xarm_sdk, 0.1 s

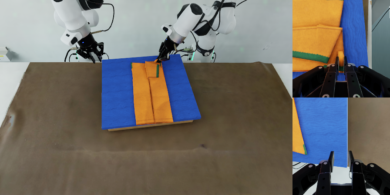R 324 -261 201, -2 21 -98, 7 -98 -21, 32. L 230 67 110, 2 -44 -90, -100 -7 1, 13. Camera 1036 -40 884, -57 3 -82, 2 100 2
right.set_servo_cartesian([323.6, -260.9, 201.0, -167.9, 0.3, 4.3])
right.set_gripper_position(307)
left.set_servo_cartesian([230.5, 66.9, 109.6, 179.2, -25.8, -85.6])
left.set_gripper_position(122)

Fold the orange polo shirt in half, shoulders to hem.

right.set_servo_cartesian([323.4, -260.9, 200.9, -167.9, 0.3, 4.3])
right.set_gripper_position(310)
left.set_servo_cartesian([187.4, 68.5, 162.5, 179.0, -25.2, -85.3])
left.set_gripper_position(2)
